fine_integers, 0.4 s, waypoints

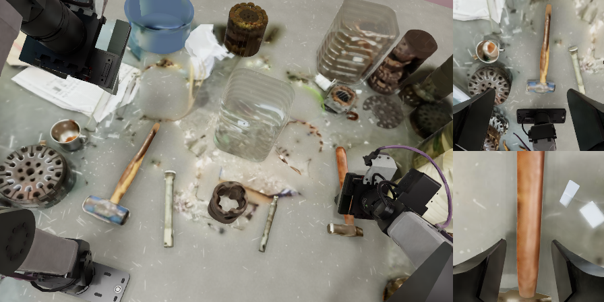R 356 -320 23, 64 14 -76, 23 -97 2, 54. L 280 276 298, 45 -1 -89, -1 -100 1, 87. Camera 0 17 709, 49 0 -87, 27 -95 15
35603,-31955,2276,-28628,-3401,-10716,5404,27973,27587,29757,30432,-118,7321,8700

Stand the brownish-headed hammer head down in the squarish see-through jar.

36163,-31256,4453,-28579,-3556,-10143,5442,27969,27586,29759,30431,-119,7321,8700
